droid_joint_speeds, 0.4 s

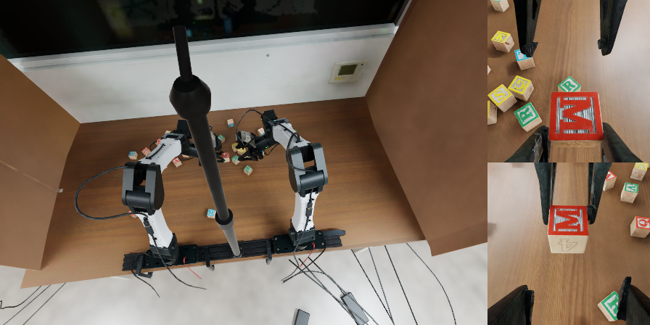R joints 8 108 80 -51 -54 -76, 357 -56 167, -2 82 -57, 100 1 -1, 54. L joints -14 107 77 -40 52 65, 352 26 162, 1 -82 -57, -100 -3 2, 29. Camera -182 -36 1009, 51 -3 -86, -10 -99 -3

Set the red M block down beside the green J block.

[0.00, -0.01, 0.00, 0.00, 0.00, 0.00, 0.44, 0.00, 0.00, 0.00, 0.00, 0.00, 0.01, 1.00]
